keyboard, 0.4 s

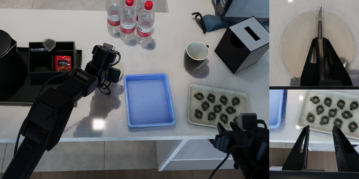R 335 735 282, -4 54 84, 100 1 4, 34. L -32 860 550, 22 70 68, 95 0 -31, 8. Camera 885, 7 88 47, 100 -8 0

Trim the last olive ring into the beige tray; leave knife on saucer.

R> r1 s2 i1 x1 L> a2 f1 w1 x8
